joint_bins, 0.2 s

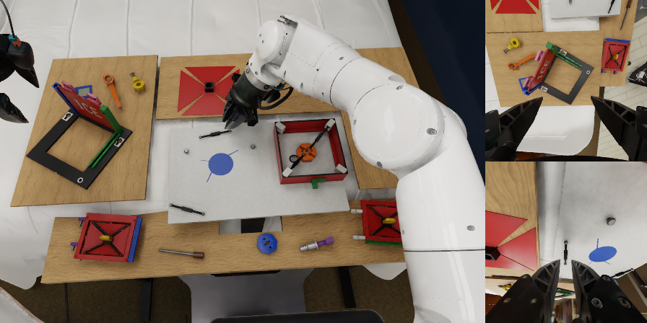R joints 11 -90 -53 -41 -97 1 -65, 524 61 87, -10 49 -87, -98 -22 -1, 18. L joints -45 -56 82 -53 -59 -13 -80, 478 447 249, 0 0 -100, -100 -2 0, 83. Camera 89 34 735, 44 -2 -90, -4 -100 0

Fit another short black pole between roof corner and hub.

125 126 128 129 128 128 130 56 128 128 128 128 128 128 128 255
